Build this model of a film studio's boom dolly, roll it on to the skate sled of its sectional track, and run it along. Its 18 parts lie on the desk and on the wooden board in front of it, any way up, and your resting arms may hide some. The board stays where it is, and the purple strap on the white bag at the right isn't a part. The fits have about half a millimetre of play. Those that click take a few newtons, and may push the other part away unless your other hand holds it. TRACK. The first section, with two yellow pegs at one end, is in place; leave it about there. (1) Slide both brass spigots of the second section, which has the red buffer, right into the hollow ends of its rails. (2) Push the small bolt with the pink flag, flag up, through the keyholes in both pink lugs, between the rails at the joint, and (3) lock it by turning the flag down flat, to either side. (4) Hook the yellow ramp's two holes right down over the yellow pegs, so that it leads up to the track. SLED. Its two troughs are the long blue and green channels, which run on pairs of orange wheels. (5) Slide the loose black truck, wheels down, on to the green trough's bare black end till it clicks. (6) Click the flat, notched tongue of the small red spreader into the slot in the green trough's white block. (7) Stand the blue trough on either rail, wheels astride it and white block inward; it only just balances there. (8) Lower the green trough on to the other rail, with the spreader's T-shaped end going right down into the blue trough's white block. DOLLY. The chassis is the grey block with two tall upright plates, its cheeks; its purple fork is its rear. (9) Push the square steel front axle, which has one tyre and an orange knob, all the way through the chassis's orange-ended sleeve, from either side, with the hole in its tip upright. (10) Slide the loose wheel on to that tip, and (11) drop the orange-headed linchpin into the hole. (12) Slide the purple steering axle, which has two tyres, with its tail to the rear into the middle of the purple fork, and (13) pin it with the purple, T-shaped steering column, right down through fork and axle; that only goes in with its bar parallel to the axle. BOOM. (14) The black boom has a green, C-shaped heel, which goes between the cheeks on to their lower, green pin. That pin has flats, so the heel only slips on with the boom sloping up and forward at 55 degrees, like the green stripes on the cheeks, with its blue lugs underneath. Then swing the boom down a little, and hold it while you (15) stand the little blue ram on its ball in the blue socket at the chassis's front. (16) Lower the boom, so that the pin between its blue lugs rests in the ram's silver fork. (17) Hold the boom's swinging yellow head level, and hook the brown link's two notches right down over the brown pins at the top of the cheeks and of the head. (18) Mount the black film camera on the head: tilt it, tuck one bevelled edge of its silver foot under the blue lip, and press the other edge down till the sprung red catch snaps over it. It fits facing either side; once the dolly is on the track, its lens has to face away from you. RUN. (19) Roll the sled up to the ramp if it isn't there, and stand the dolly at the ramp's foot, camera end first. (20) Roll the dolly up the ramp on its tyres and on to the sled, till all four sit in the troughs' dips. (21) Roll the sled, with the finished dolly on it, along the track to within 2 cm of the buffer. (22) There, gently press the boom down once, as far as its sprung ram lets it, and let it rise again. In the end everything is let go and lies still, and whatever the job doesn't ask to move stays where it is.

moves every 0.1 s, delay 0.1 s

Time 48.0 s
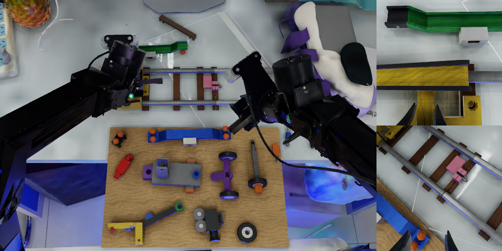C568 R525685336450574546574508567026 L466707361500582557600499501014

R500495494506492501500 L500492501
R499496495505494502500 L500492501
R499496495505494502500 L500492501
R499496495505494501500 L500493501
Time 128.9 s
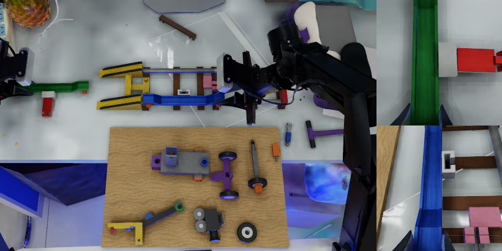C568 R517703346423564499499500600022 L412709356557582505500507400022

L520480500499503501490
L532486501499504502490
L532492500498503502490
L531493501498502503490
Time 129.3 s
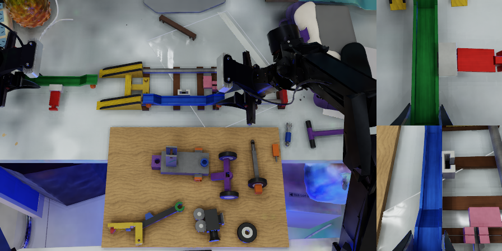C568 R517703346423564499499500600022 L421702357556582504496507400022

L530494503499501503490
L533494504499502503490
L535493504500501503490
L534494504499500503490
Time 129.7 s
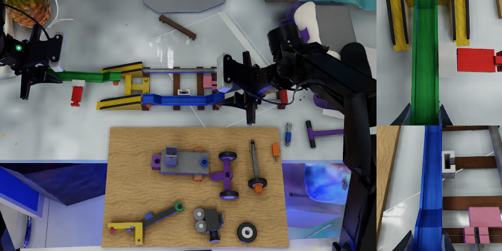C568 R517703346423564499499500600022 L434699358556583501493505400022

L533495505499500503490
L533495505
L534498505498499502490
L533500505498499502490
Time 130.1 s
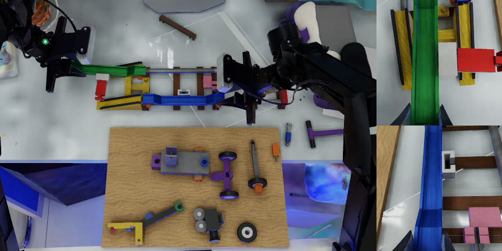C568 R517703346423564499499500600022 L448694360555584500493505400022

L534502505498498502490
L535503505498498502490
L535504507498498502490
L535507507499497502490
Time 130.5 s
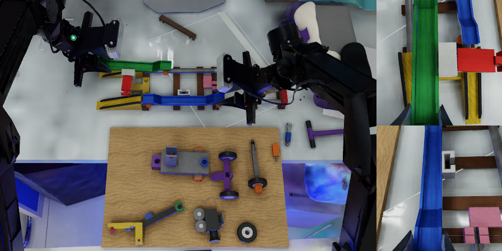C568 R517703346423564499499500600022 L462693361555583498493502400022

L534510507499497501490
L534510509499497501490
L532513510
L528515508500497501490
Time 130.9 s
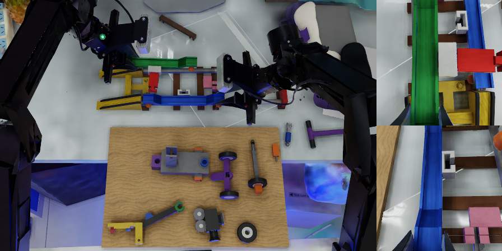C568 R517703346423564499499500600022 L476694364556583498496500400022

L522516507
L517514508501498501490
L513512508
L511511507501498501490
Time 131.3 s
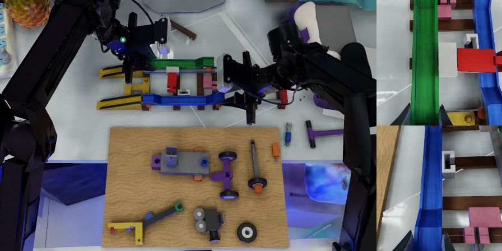C568 R517703346423564499499500600022 L484698365556583498497499400022

L509510506
L507510506
L506510505
L506509506
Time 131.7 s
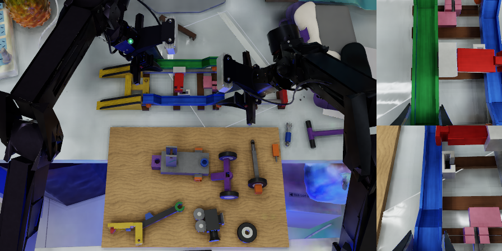C568 R517703346423564499499500600022 L487700366557582498499499400022

L507508506502499501490
L505509505
L503508504
L500506504
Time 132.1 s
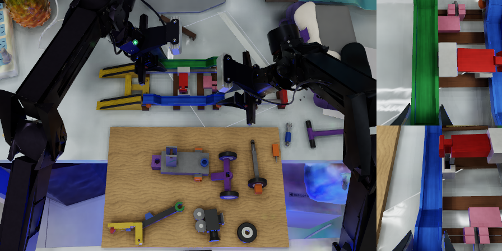C568 R517703346423564499499500600022 L490701367557582499499499400022

L499505504
L499505504
L500505504
L500504503
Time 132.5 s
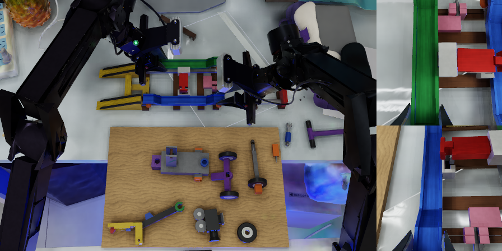C568 R517703346423564499499500600022 L490702367556583499500499400022

L500503502
hold
hold
hold
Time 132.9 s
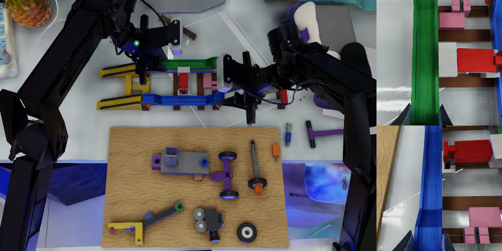C568 R517703346423564499499500600022 L490703368556583500500500400022

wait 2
L500502500500500499490
L501504500
L501505500499501498490
L501503500
L501502499
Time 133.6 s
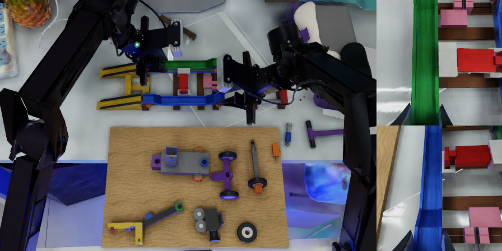C568 R517703346423564499499500600022 L490705368556583500500500400022

hold
L501499499
hold
hold
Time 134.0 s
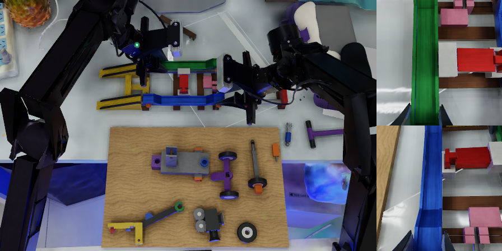C568 R517703346423564499499500600022 L490705368557583500500500400022

hold
hold
hold
hold
